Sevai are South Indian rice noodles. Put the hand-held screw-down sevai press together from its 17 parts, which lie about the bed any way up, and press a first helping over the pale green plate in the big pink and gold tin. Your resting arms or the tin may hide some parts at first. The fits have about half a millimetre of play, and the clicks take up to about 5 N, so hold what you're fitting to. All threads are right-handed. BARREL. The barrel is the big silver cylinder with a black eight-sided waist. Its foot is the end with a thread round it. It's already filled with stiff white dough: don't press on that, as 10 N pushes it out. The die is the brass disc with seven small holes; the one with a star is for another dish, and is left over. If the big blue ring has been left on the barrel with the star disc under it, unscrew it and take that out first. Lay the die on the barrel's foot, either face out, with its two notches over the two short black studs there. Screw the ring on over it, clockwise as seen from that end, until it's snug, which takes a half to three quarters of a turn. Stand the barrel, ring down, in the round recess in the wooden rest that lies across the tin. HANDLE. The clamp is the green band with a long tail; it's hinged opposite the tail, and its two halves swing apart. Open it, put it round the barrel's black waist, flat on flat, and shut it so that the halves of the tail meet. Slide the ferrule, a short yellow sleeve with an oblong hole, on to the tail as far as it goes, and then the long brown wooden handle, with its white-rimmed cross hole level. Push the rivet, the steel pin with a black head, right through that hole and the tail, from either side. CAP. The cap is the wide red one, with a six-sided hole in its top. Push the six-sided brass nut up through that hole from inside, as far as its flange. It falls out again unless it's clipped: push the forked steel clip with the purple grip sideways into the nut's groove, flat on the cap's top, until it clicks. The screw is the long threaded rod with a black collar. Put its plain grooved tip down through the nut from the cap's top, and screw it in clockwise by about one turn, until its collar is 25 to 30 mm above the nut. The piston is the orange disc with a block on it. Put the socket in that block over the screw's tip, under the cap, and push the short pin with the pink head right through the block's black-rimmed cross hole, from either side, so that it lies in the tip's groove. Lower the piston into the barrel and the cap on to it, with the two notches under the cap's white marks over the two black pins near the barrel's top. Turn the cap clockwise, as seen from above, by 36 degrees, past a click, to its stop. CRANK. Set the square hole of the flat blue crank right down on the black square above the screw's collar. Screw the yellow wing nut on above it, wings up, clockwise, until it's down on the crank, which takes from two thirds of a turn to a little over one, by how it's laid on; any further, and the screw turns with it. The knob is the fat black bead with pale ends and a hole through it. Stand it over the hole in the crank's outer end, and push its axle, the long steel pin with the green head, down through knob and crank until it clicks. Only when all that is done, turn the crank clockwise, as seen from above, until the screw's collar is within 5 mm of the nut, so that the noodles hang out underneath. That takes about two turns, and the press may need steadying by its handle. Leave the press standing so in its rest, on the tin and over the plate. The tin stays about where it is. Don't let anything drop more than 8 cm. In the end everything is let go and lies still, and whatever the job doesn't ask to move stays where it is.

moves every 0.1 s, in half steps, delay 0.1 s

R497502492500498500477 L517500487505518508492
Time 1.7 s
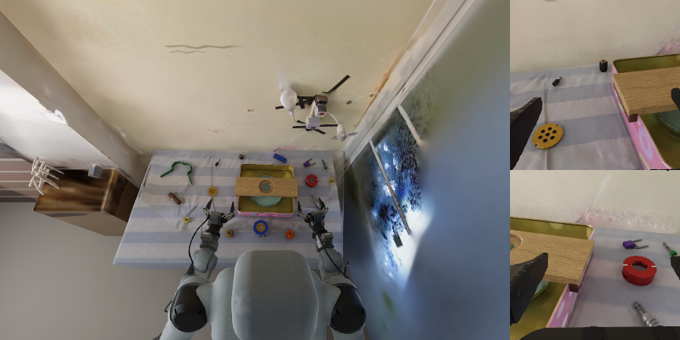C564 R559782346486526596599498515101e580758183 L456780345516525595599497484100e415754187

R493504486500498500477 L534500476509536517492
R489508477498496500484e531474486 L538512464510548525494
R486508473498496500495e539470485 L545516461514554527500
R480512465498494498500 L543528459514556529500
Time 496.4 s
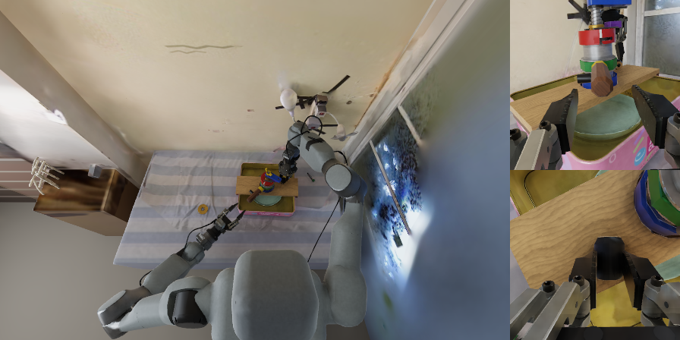C564 R531793373481593468413499549023e578686322 L479786337570498571571500430047e380740222

R522444477488522529490 L504502504e517518481
R502452444483530545490 L500504504
R497460424479530549490 L502504504
R485458423477528549490e618530442 L504504502
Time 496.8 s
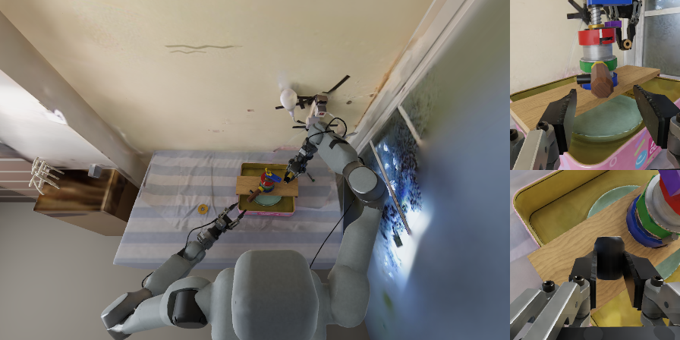C564 R534782365451580466427483566023e596686315 L480786337570498571571500430048e383742220

R475456428477528551490e608544437 L504504504e515516485
R472458430477530553490 L504504504e517518483
R474456438477528551490 L502504506500496500500
R475452446477528549490 L504504506
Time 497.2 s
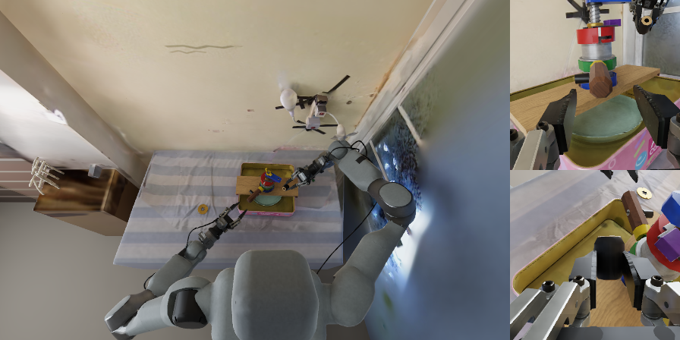C564 R529772352419550470452472583023e616694302 L481787338570498571571501430048e385745219

R474448464477528549490e560560434 L506504504
R476444472477528551490e552568435 L506502504
R475438488479530551490 L506502504e517516489
R478438497479530551490 L504504504e519518485
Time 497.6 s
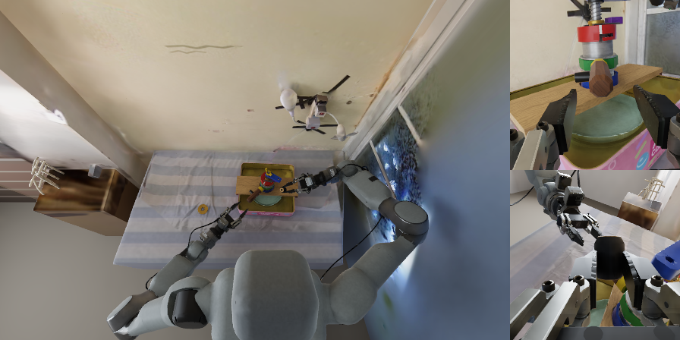C564 R524759348402513485482474595023e626705291 L483787339570499571571500430048e386747218

R481448513477528551490 L502504504
R484462523477528549490e507590458 L502504504
R491478546477530549490 L504504504
R498488560477532551490 L504504504
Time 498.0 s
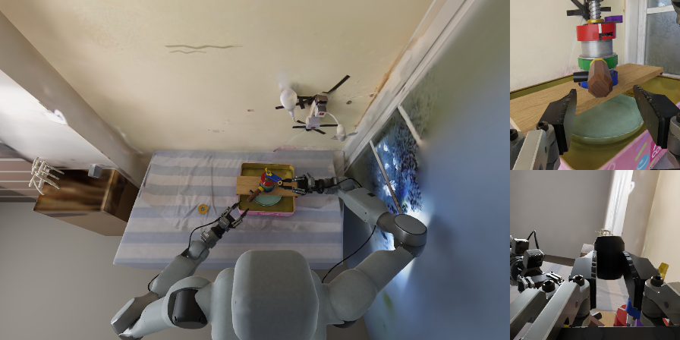C564 R521749355403476508511489599023e627719284 L483788340570498572572500430048e389749216

R497516548484522537490e466608476 L504504504e515512491
R500532532488514523490 L504504504500500502500e517514489
R505522518495508510490 L500502504
R502510506e494518494
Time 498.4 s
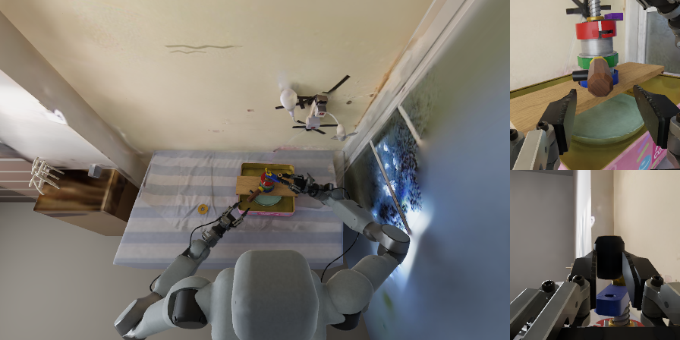C564 R521752362411460521523501597023e622735280 L484788341569499572572501431048e391751215

hold
hold
R498504498
R498504498
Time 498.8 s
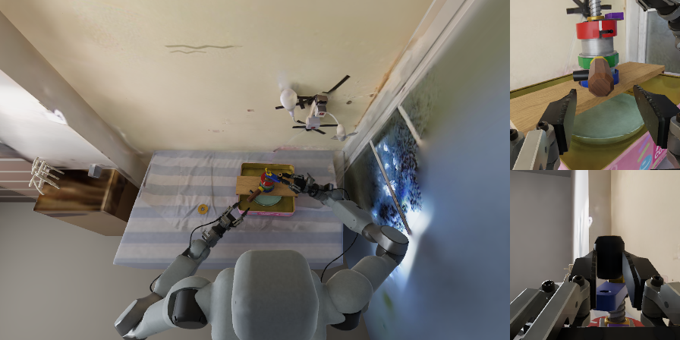C564 R521752362411460521523500597023e622736280 L484788341569499572572501431048e391751215

hold
hold
hold
Re495524482
Re490546463
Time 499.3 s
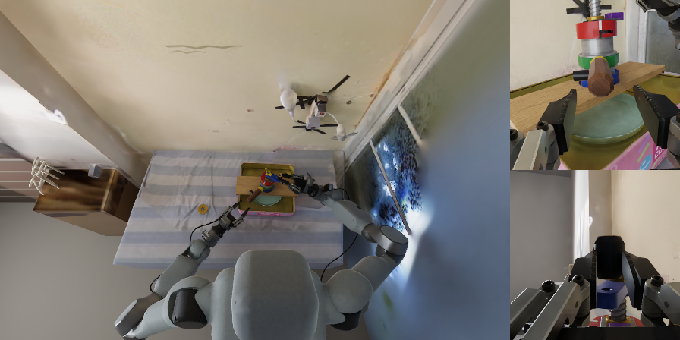C564 R520753361410460520522500598023e621739278 L484788341569499572572501431048e391751215

R504496504e483556457
R506496504e479560455
R504504502e480548463
R502514496
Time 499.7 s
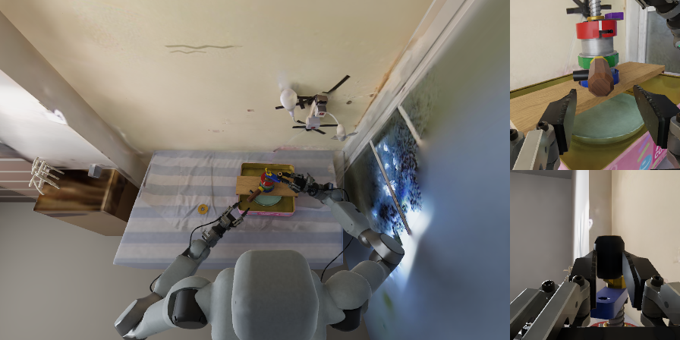C564 R521750363412458521523499597023e619745273 L484788341569499572572501431048e391751215

R500516494
R502510498
R500504500
hold
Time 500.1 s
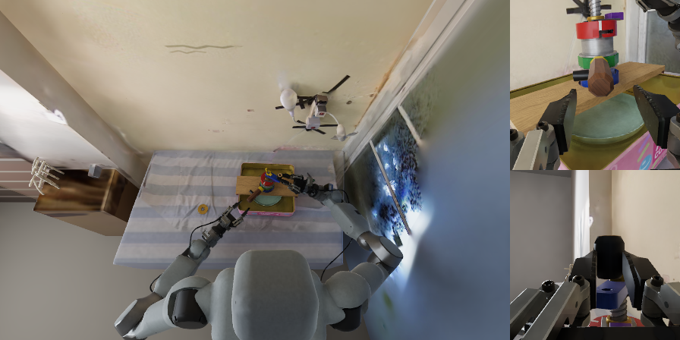C564 R521752362411459521523500597023e618748271 L484788341570499572572501430048e391751215

hold
hold
hold
hold
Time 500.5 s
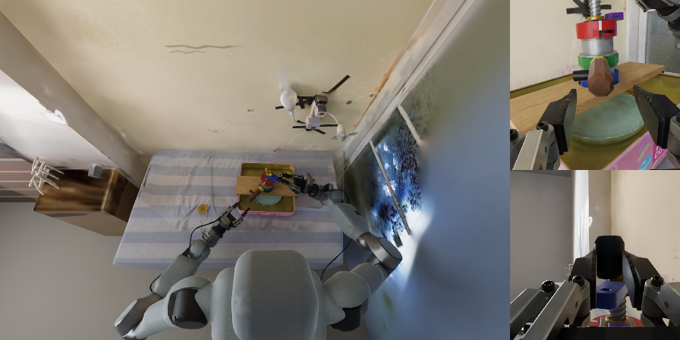C564 R521752362411460521523500597023e617749271 L484788341570499572572501430048e391751215

hold
L509500513
L518500525
L524496532502502500500
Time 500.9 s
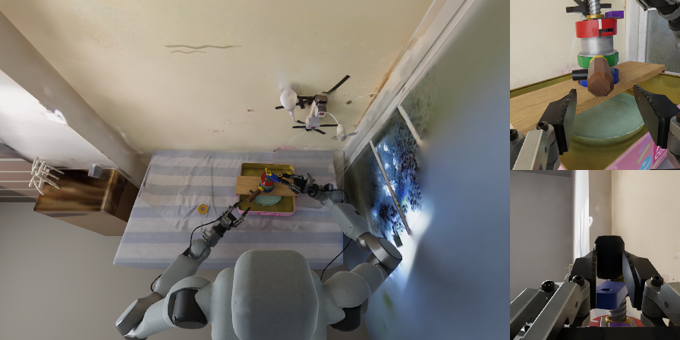C564 R521752362411460521523500597023e617749270 L486789343569499572572501431048e392753217

L526498532
L524498530
L524498526
L513498517
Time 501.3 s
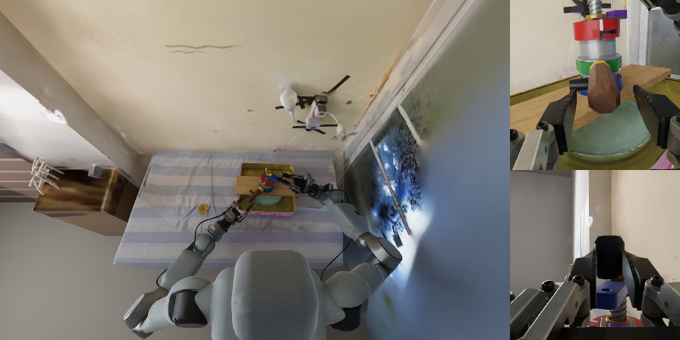C564 R521752362411460521523500597023e617749270 L491788348570499571571501430048e395757220

L503500508
hold
hold
hold
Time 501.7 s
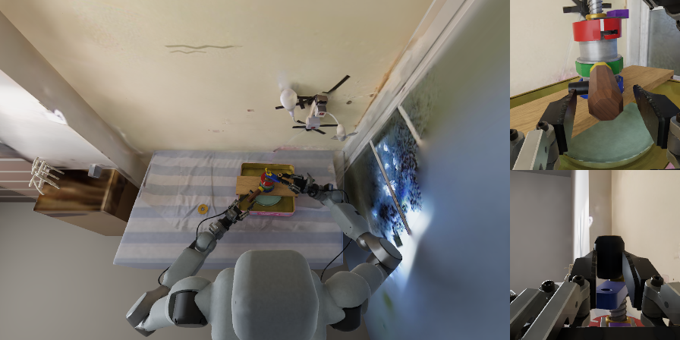C564 R521752362411460521523500597023e617749270 L491788349570499571571501430048e396758221

L500500500500500500464
L500500500500500500464
L500500500500500500474
L500500500500500500488
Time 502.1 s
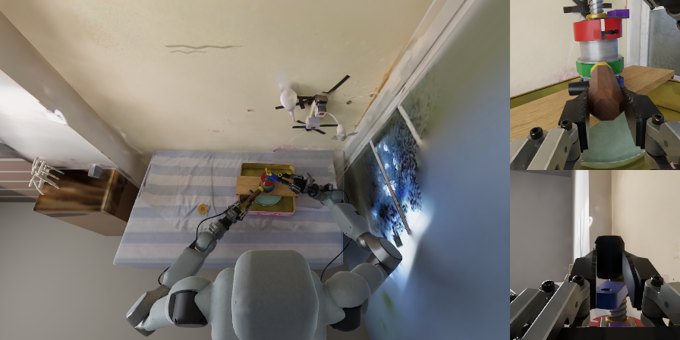C564 R521752362411460521523500597023e618749270 L491788349570499571571501430026e396758221

L500500500500500500488
L500500500500500500488
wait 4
R498506498496502498490
R496510498492502493490
R500510494494500494490
R502506496e495512488
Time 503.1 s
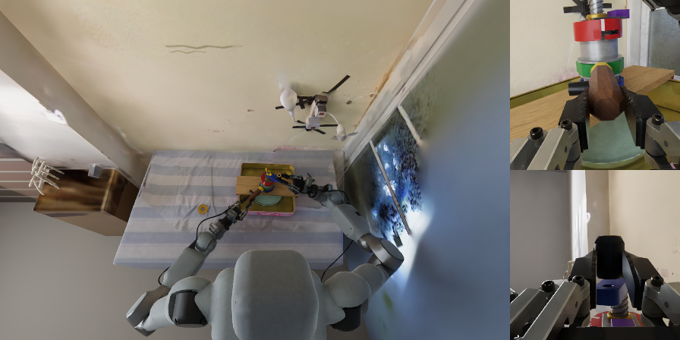C564 R520753362410462523524502597023e618748269 L491788349570499571571501430026e396758221

R500506498e489520487
R502502502
R504504502
R504506500
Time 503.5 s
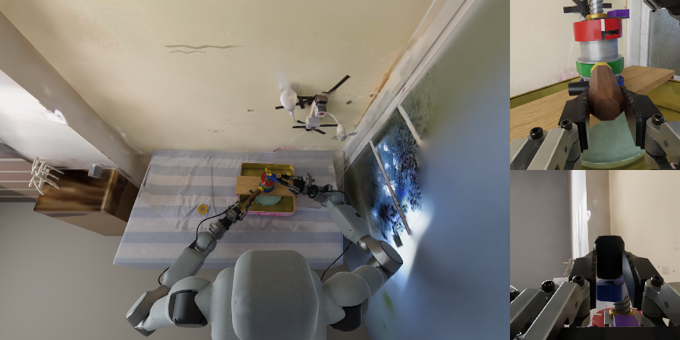C564 R520754362410463523524503597023e617750268 L491788349570499571571501430026e396758221

R502506500
Re492510495
Re492510495
hold
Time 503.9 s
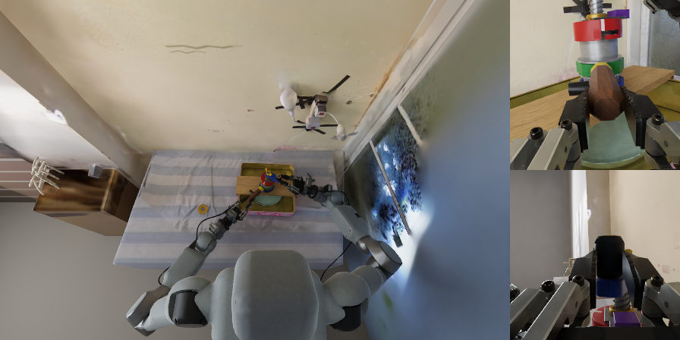C564 R520755362410463523524503597023e617751267 L491788349570499571571501430026e396758221

hold
hold
hold
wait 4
R500500500500500500521
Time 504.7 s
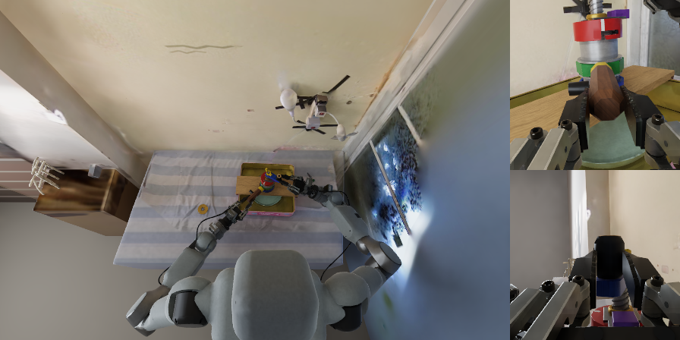C564 R520755362410463523524503597023e617752267 L491788349570499571571501430026e396758221

R500500500500500500521
R500500500500500500517
R500500500500500500505
hold
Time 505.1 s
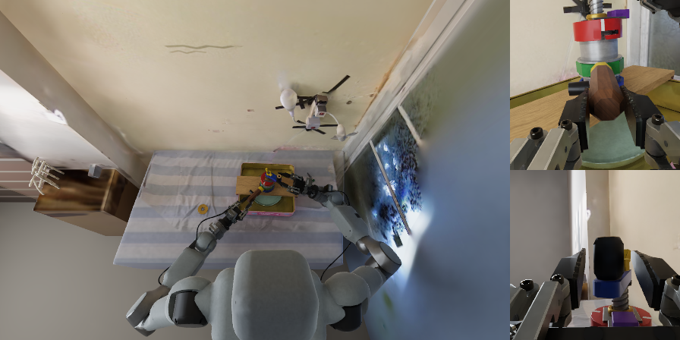C564 R520755362410463523524502597043e617751267 L491788349570499571571501430026e396758221

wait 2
R518500495
R537500490
R559508482505498490500
R572514475509496481500
